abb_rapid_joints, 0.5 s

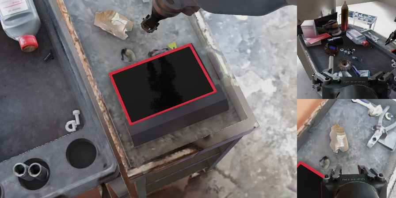R joints -151 -76 72 71 113 -32 4, 607 -78 -99, 27 16 -95, 68 -73 7, 42. L joints 143 -53 -112 -121 -53 35 52, 291 455 174, 73 -33 -59, -38 -92 5, 102. Camera 79 25 865, 31 -6 -95, -18 -98 0
T_ROB_R: MoveAbsJ [-151.4,-75.9,71.9,71.2,113.0,-31.5,3.5], vmax, fine, tool0;
T_ROB_R: g_MoveTo 41.7;
T_ROB_L: MoveAbsJ [143.3,-53.4,-112.1,-121.4,-53.2,34.6,52.4], vmax, fine, tool0;
T_ROB_L: g_MoveTo 101.8;

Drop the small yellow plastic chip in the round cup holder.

T_ROB_R: MoveAbsJ [-149.5,-74.8,68.7,74.2,125.2,-30.5,10.0], vmax, fine, tool0;
T_ROB_R: g_MoveTo 35.2;
